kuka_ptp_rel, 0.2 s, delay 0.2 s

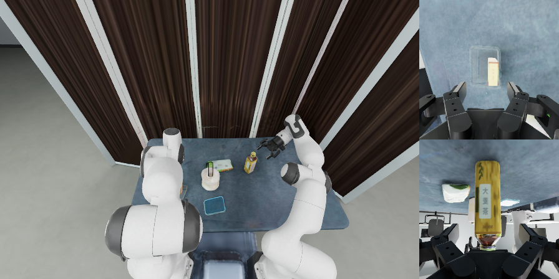R joints -23 68 12 -45 34 63 2, 622 -262 152, -47 78 -42, -85 -52 1, 85. L joints 30 -19 -26 -147 -4 125 -118, 397 290 219, -10 8 -99, 98 -15 -11, 60. Camera -128 72 1120, 67 2 -75, 4 -100 0

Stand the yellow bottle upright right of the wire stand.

R: PTP_REL {A1 0.00, A2 0.12, A3 0.00, A4 0.28, A5 -0.02, A6 -0.35, A7 0.31}
R: GRIP(85.0)
L: GRIP(59.8)
